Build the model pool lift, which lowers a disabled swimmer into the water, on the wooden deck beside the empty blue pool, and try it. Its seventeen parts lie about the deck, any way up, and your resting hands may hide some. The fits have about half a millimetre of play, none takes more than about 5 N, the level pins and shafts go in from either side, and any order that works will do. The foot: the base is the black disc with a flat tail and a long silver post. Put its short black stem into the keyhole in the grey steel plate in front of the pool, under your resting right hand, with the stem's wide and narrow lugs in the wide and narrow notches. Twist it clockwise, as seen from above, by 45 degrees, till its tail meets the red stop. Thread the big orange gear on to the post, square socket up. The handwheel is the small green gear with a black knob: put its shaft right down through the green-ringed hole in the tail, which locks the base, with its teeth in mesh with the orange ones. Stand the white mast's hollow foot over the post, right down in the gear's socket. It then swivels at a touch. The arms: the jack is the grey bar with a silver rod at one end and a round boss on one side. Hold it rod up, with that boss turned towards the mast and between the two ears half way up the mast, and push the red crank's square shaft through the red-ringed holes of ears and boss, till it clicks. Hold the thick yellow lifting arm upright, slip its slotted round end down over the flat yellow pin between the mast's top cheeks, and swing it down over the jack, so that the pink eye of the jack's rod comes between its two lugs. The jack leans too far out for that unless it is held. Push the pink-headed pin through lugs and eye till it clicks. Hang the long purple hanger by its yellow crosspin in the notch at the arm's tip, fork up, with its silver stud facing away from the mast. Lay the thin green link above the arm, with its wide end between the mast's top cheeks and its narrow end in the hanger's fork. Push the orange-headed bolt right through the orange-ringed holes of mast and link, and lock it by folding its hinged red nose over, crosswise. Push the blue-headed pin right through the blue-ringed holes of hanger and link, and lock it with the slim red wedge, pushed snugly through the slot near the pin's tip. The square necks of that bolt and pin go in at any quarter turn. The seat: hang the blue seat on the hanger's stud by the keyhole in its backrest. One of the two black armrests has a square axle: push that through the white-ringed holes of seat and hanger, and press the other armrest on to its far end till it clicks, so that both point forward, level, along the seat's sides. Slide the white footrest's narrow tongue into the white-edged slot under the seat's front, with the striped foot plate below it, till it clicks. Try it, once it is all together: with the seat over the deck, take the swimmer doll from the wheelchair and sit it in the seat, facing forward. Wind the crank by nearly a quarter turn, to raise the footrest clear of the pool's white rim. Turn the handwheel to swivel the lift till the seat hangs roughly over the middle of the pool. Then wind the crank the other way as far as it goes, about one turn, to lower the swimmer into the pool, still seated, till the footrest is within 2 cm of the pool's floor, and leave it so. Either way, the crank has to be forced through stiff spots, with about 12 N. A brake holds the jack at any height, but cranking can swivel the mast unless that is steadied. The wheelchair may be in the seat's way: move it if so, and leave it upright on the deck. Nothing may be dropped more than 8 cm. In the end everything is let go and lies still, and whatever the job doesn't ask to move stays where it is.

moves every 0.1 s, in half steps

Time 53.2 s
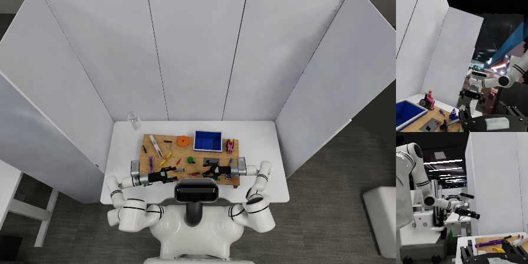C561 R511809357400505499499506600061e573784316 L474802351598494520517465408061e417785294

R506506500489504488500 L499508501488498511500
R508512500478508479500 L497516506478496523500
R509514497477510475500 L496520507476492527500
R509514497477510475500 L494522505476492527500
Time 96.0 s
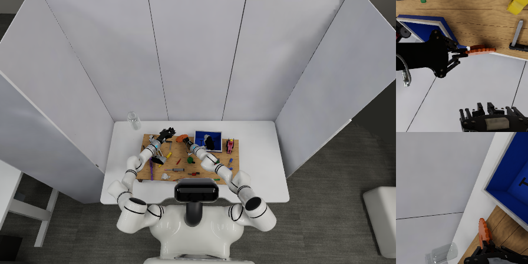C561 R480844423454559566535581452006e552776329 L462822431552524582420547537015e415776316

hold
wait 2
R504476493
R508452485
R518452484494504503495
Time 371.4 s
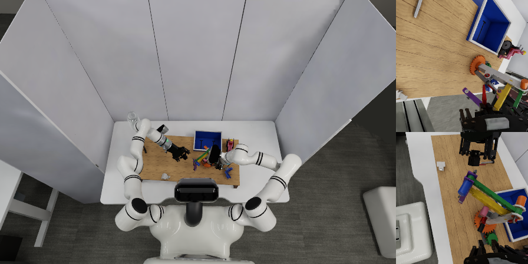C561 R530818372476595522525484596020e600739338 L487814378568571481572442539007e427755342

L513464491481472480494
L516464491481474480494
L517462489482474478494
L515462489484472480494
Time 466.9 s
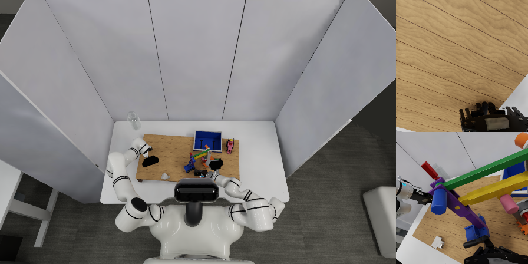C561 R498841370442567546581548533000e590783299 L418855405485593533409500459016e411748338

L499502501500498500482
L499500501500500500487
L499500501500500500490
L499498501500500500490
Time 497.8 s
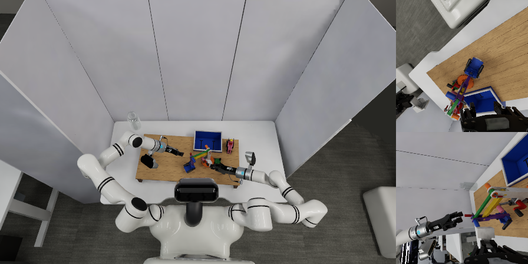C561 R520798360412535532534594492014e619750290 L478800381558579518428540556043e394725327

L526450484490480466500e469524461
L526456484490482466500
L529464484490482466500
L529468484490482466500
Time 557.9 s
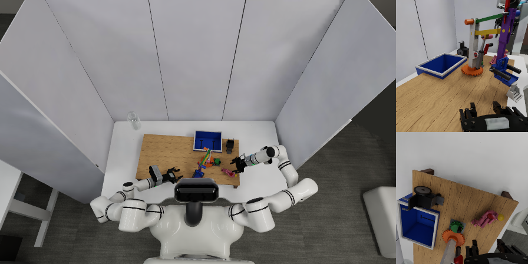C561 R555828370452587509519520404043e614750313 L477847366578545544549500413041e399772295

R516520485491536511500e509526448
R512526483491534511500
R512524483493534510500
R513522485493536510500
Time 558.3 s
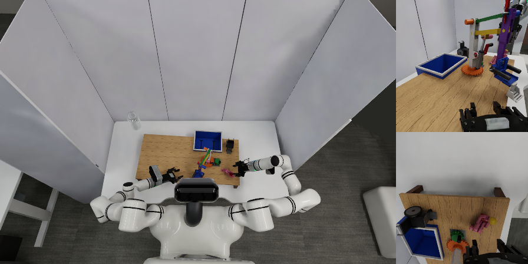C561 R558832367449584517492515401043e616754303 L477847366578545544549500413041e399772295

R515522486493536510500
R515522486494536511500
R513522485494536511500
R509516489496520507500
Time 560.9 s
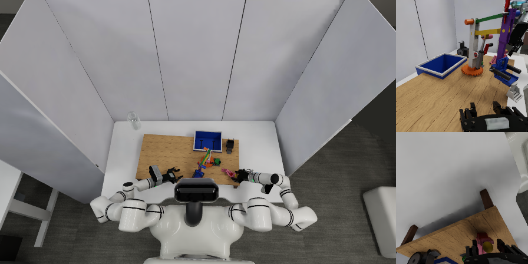C561 R560846364449579533446500416043e612763288 L477847366578545544549500413041e399772295

R494510505
R496506504
R494506503
R494508505
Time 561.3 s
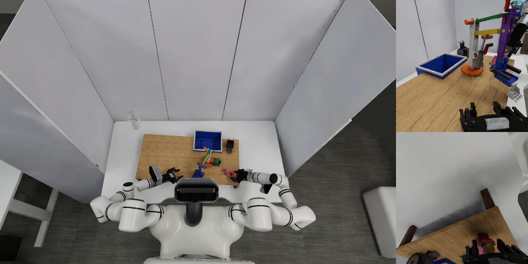C561 R559848365449579533446500416043e612764288 L477847366578545544549500413041e399772295

R496508504
R497504503501498499490
R499502501501498499490
R499500501500500500460
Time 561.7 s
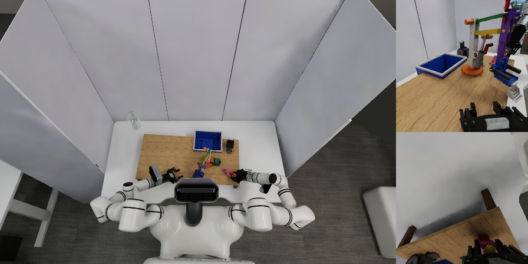C561 R558848365449579533446500416033e611765289 L477847366578545544549500413041e399772295

R499500501500500500465
R499500501500500500469
R499500501500500500469
R500500500500500500469
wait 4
R499470499
R499440499
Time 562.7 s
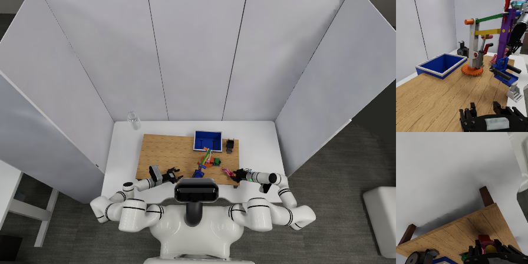C561 R557844365448579533446499416032e612763289 L477847366578545544549500413041e399772295

R488424484503492494490
R473424465503486492490
R465448459506476486490
R467474462508468482490
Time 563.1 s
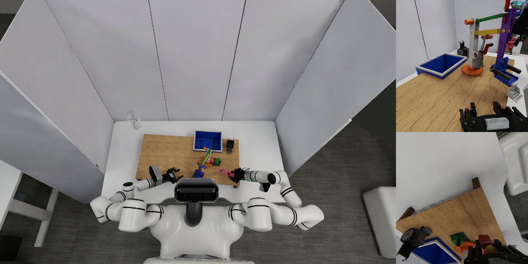C561 R551832359450582529456505410032e617756289 L477847366578545544549500413041e399772295

R463486463506466480490
R463488469506466480490
R463490472509466481490
R464492473509466481490
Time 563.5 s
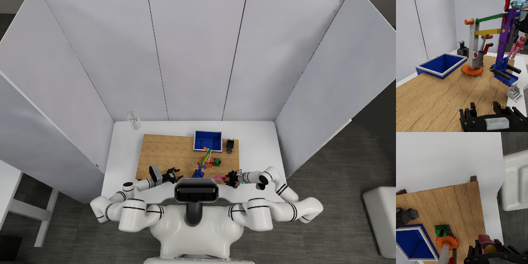C561 R544830352456587522480514403032e617755296 L477847366578545544549500413041e399772295

R461492473508466482490
R460492477506466483490
R458492482506466483490
R457490483508466482490
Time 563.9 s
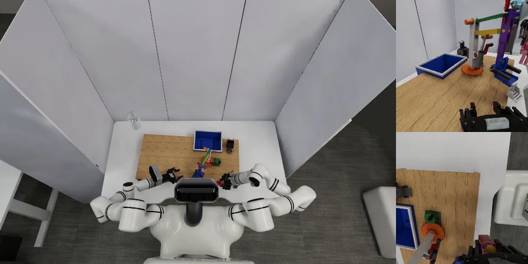C561 R537830347464592515505518402032e613756309 L477847366578545544549500413041e399772295

R455490487508464485490
R452490490508464485490
R454490494506464483490
R452490495505464485490
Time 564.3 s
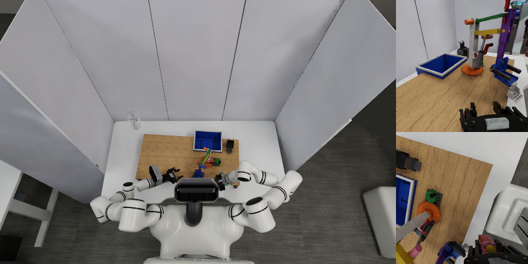C561 R528828344472595511532520407032e603757326 L477847366578545544549500413041e399772295

R452490498505464485490
R452490498505464485490
R450490502503464483490
R450492505502466485490
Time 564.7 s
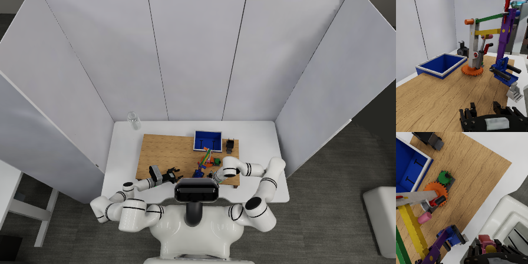C561 R519827345481598507556517419032e587754340 L477847366578545544549500413041e399772295

R447492508502464485490
R450492508502464485490
R450492511502466485490
R451492512502466485490
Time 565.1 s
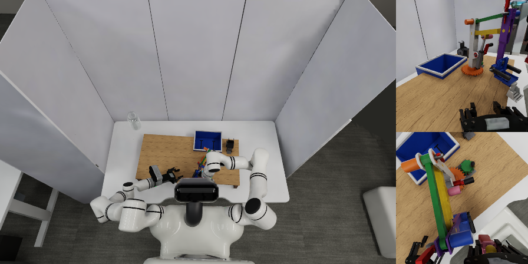C561 R510826347491599505576510436032e569749348 L477847366578545544549500413041e399772295

R451494518502466485490
R457496521502468485490
R474496513502480490490
R490500515500492494490
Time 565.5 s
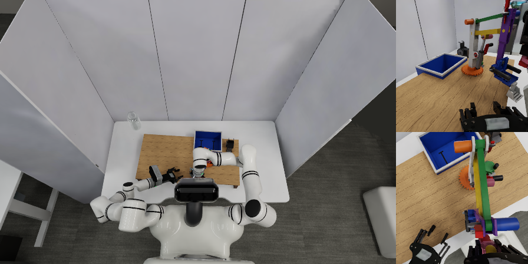C561 R503825351498600505587504451032e557745351 L477847366578545544549500413041e399772295

R498506524499494496490
R498506527
R499504520500498500490
R500502511
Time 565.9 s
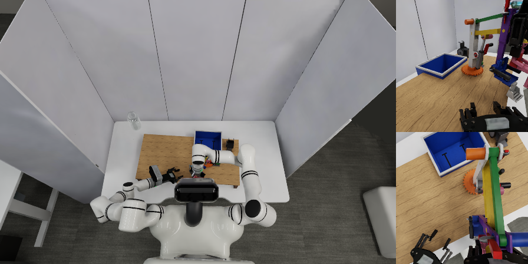C561 R503826356499600505589503454032e555745351 L477847366578545544549500413041e399772295

R501504510
R501506510
R503508509
R503508509
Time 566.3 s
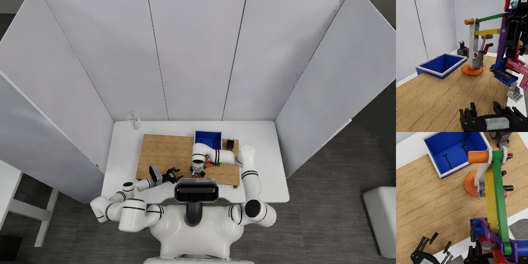C561 R503827358499600505589503454032e556745351 L477847366578545544549500413041e399772295

R503510509
R501508507
R500504503
hold
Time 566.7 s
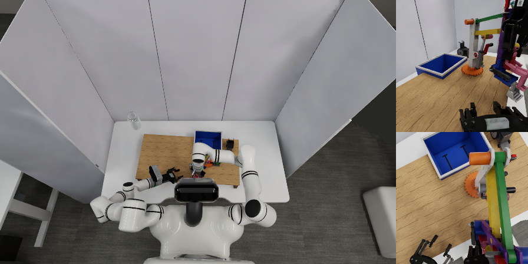C561 R503828359499600505588503453032e556745351 L477847366578545544549500413041e399772295

hold
hold
R503504500497500497490
R504506499494500497490
R501508499
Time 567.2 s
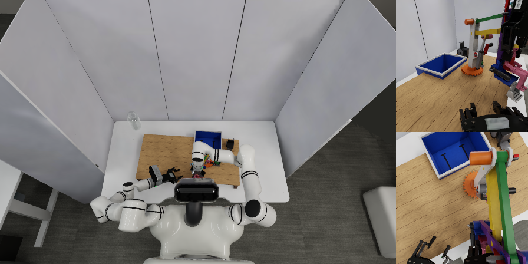C561 R504829359501600503589501454032e555745350 L477847366578545544549500413041e399772295

R500510500
R500512500
R501512501
R501512501
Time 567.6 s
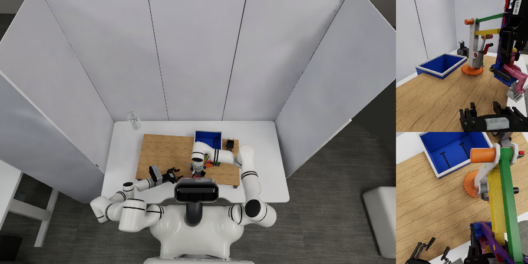C561 R504831359501600503589501454032e555746350 L477847366578545544549500413041e399772295

R501512501
R501508501
R501506501
R501510501
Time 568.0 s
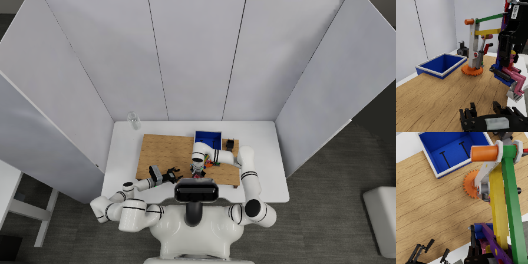C561 R504833359501600503589501454032e555747350 L477847366578545544549500413041e399772295

R501512501
R501510501
R501508501
R501508501
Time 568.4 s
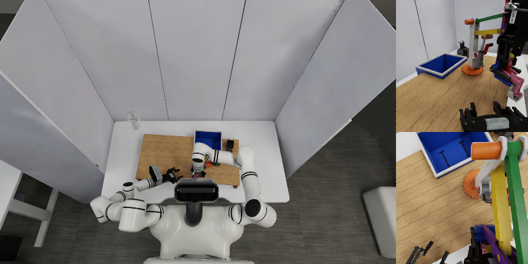C561 R504835360501600503589501454032e555748350 L477847366578545544549500413041e399772295

R500506500
R500504500
hold
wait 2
R500500500500500500514
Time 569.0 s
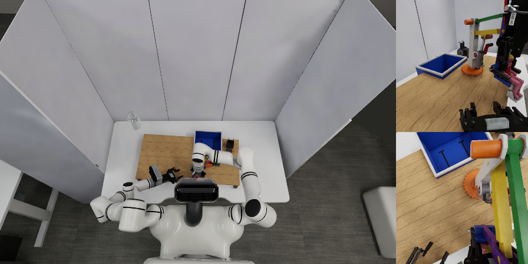C561 R504836360501600503589501453032e555749349 L477847366578545544549500413041e399772295

R500500500500500500507
R500500500500500500505
hold
hold
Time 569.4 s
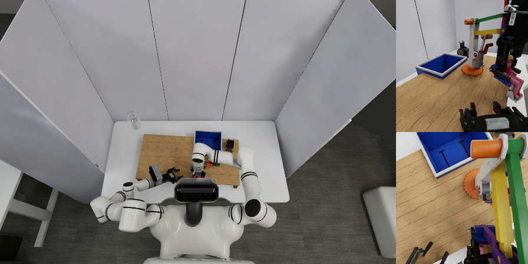C561 R504836360501600503589501453039e555748350 L477847366578545544549500413041e398771295

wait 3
R499474496 L512474510508506506500
R496450493 L525448518518514513500
R496440490503494503500 L530432527523518519500
R500442489505488506500 L527434529525518521500
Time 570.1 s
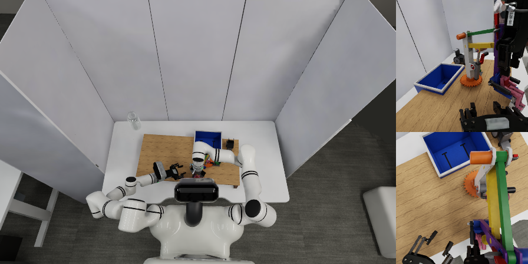C561 R503827358499600504590502456039e557745351 L483837370578547542540515410041e394766300

R508456488510478510481 L530438529526520519481
R512470489511472515481 L532444528525522521481
R509486495507482510488 L518466519515514513488
R510488496508482509500 L518468522518514513500
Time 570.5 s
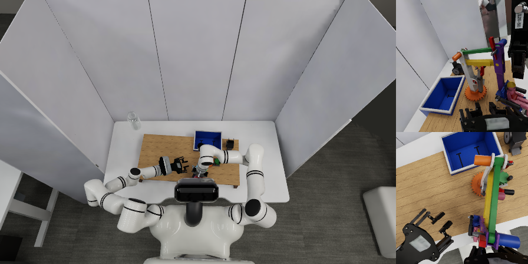C561 R505822356490599509595512471020e566743351 L488827374577550539526532409023e392756311

R510484490511472515500 L526462522522518518500
R516482488512470516500 L539446530526522519500
R516482491512472516500 L534452531526522519500
R515482489511470517500 L536454530528522518500
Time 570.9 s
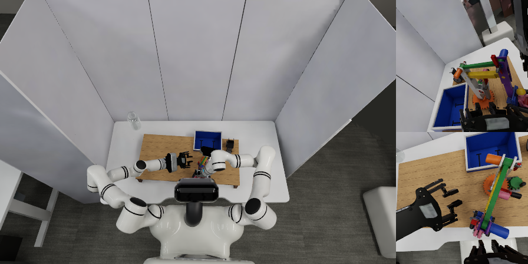C561 R507818353476596513597524496020e578744348 L495818380576553537507550414023e395745324

R517484489511470517500 L537456528526522519500
R519484491512472516500 L537460528525524518500
R517484489512472516500 L537460531528524518500
R517484492514470517500 L536470530526524519500
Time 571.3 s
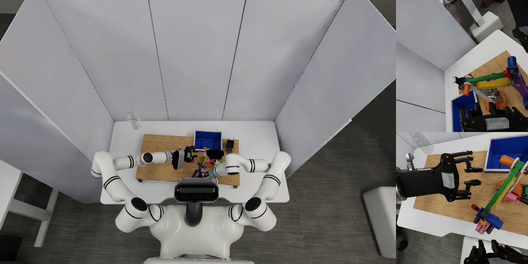C561 R509815350461591514591535522020e594744340 L502811385575557534486564424023e401734335

R521486494514472517500 L537474531525524518500
R526490498515476516500 L536480530525524515500
R527492500515476516500 L537486523523524516500
R531494507518476516500 L524494511512514510500
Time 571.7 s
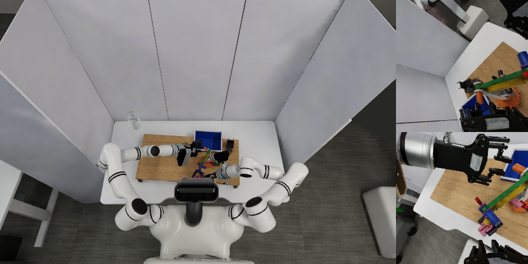C561 R513812349447584515578541546020e609743327 L509807391573560532468572439023e409728341

R536496513519480518500 L511494503504504502500
R542502521522484518500
R543506528522488518500
R548514537522492518500
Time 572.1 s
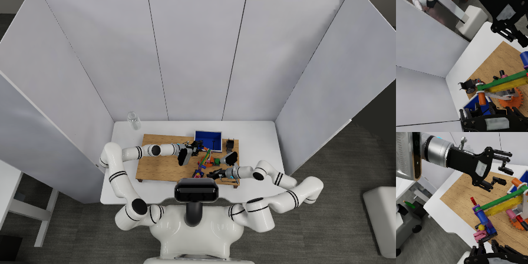C561 R520813354434572520563540566020e618742310 L509807391573560532467573440023e410728342

R552516544525496518500
R552518550526500519500
R548520548523500522500
R526514525509502516500
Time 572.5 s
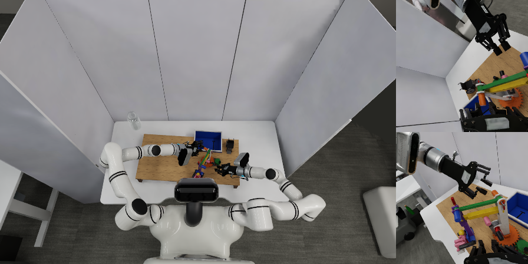C561 R530816364426560530556531576020e618751295 L509807391573560532467573440023e410728342

R520512525511502517500
R531512542528494518500
R523512528514500515500
R513510523512498516500
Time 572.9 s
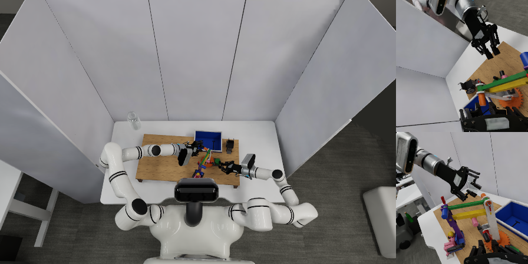C561 R536819370420548536551525582020e613763291 L509807391573560532467573440023e410728342

R521512535523494516500
R516514529514500515500
R488512514509498513500
R478518509512496510500
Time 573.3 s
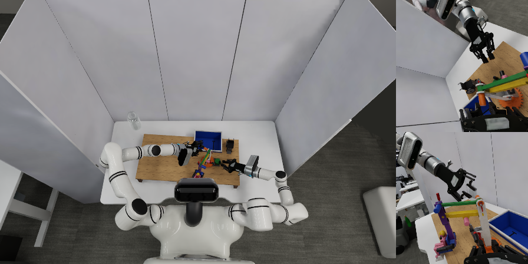C561 R538823375416537539548518586020e606771294 L509807391573560532467573440023e410728342

R476520506511498509500
R483508505507500507500
R484502501
R486500499
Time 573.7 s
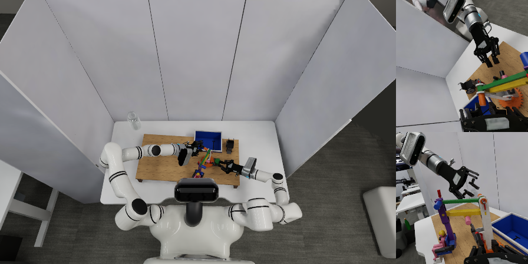C561 R535826375414533540547517587020e602775295 L509807391573560532467573440023e410728342

R486502497 Le494510497
R487504495 Le494510497
R487504495 L499504499
R489504497
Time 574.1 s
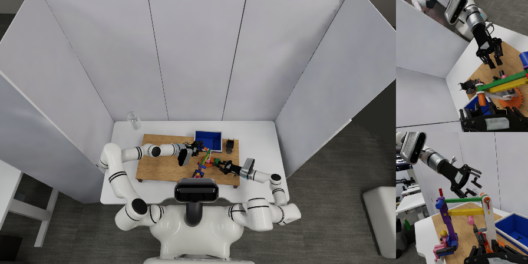C561 R533827375414533540547517587020e601776294 L510807391573560532467573440023e410729341

R489504497
R492502497
R496500498
hold
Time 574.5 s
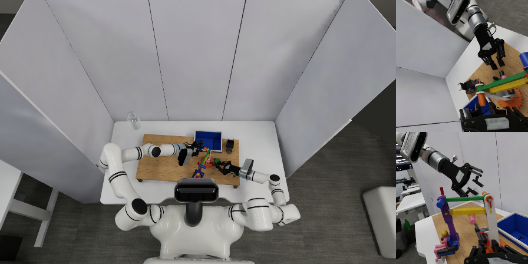C561 R532827374414532540547517587020e600776294 L510807390573560532467573440023e410729341

hold
hold
R487500504 L507508504
R478504509 L515514508500500503500
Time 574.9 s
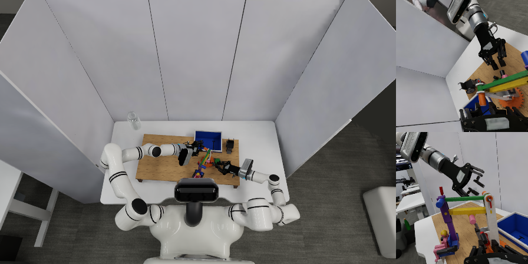C561 R530828375414533540547517587020e600776294 L510808391573560532467572439023e410730342

R478502509 L515512505
R483502508 L515506505
R487504507501498499500 L511508506
R486502505 L511508503
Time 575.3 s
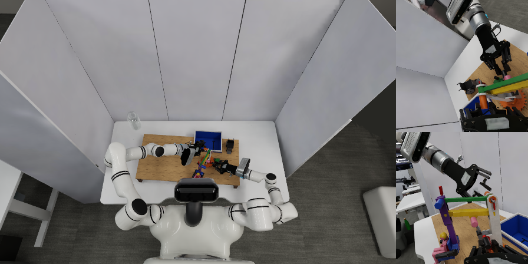C561 R527829376414533540546516587020e598777296 L513810392573561532467572440023e414731344

R490502504 L507506502
R491502503 L507506502
R491502505 L508506503
R491502505 L508504503
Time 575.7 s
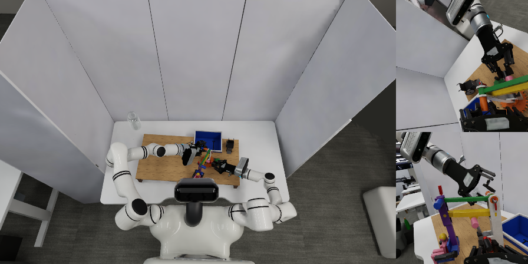C561 R526829377414533540546516587020e598778297 L514812393573561532467572439023e415732344

R493502504501500501493 L506502503500502500492
R494502503500500500493 L504502502500502500492
R497498503499500501482 L501502499500500500480
R499496501500500500486 L501500499501500501484
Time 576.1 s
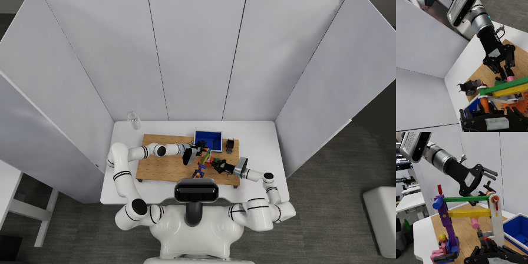C561 R525830377414533540546516587012e597778297 L515812393573561532466572440014e415733344

R500498500500500500489 L500500500501500501487
R500498500501500501489 L500500500500500500487e496506498
R500498500501500501489 L500500500500500500487e494506497
hold
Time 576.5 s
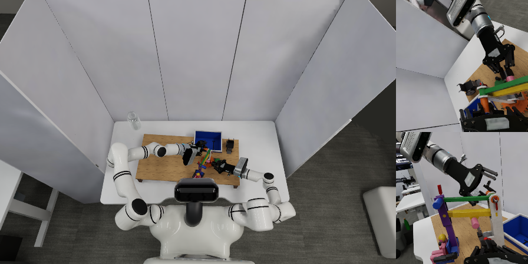C561 R525830377414532540546516587012e597778297 L515812393573561532466572440014e415733344

hold
hold
hold
R503496506
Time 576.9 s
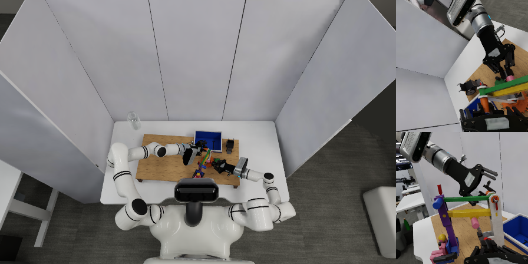C561 R525830377414532540546516587012e597778297 L515812393573561532466572440014e415733344

R507496513
R508498517
R509500519
R512502522
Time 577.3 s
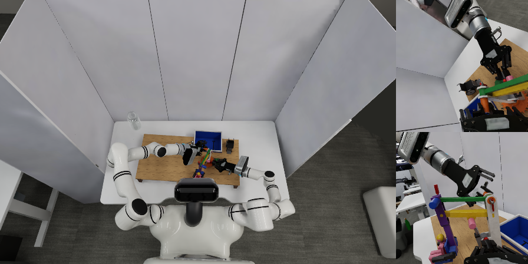C561 R526829379413532539545516588012e596778300 L515812393573561532466572440014e415733344

R512504522
R512510524
R515514527
R515518527500506497490
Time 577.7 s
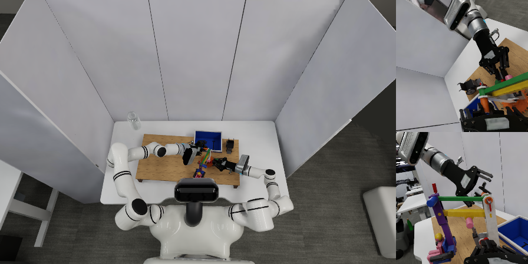C561 R526830381412530537543516589012e595778304 L514812394572561533466572440014e415733344

R516522529499506496490 L502500496
R500500500500500500490 L502500496
R500500500500500500490 L502500496
hold
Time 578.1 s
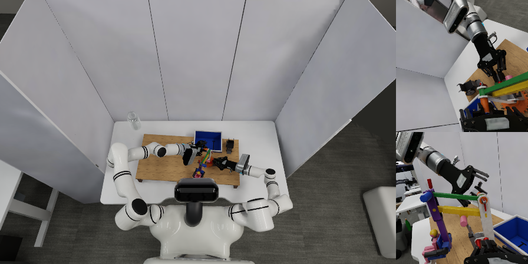C561 R527830382413531538544516588012e595778305 L515812393573561532466572440014e415733344

R501502504
R503504506499502499490
R507510510497506497490
R508512514
